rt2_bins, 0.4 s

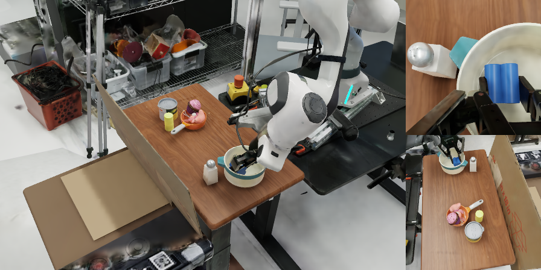R 539 176 41, 22 -45 -86, -98 -9 -20, 36. Camera 1020 811 854, -37 -66 -66, -88 48 1

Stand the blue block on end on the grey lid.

0 126 123 167 136 99 81 255
